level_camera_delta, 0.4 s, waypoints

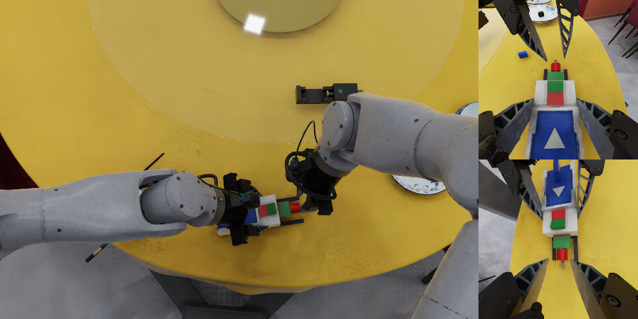R 128 879 197, -26 92 -29, -11 27 96, 34. L 44 903 181, 64 76 10, 15 0 -99, 62. Camera 940, 0 95 31, 100 0 0

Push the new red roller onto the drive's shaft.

R507478500500500500500 L500500500500500500488
